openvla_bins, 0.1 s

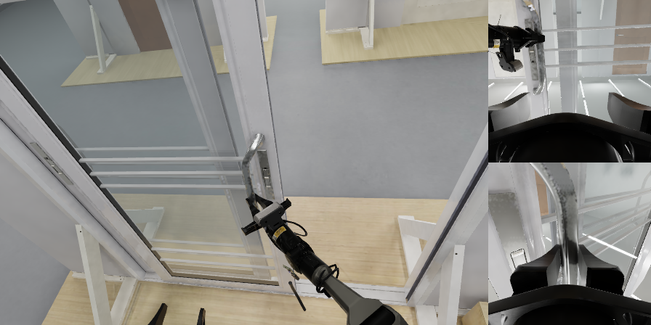R 26 115 958, -54 -63 57, -84 49 -25, 21. L -139 337 707, 16 -74 65, -98 -3 21, 86. Camera 1683, -17 -67 -72

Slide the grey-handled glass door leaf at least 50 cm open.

128 128 128 128 128 128 0 128 128 128 128 128 128 255
